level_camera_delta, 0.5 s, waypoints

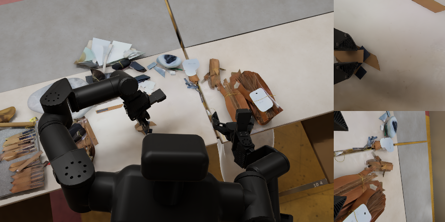R 272 1090 394, -4 59 81, 100 1 4, 108. L -85 1275 388, 6 99 -9, 60 -11 -80, 22. Camera 1295, 2 94 34, 100 -2 0

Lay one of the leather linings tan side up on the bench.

L509476498502516498490
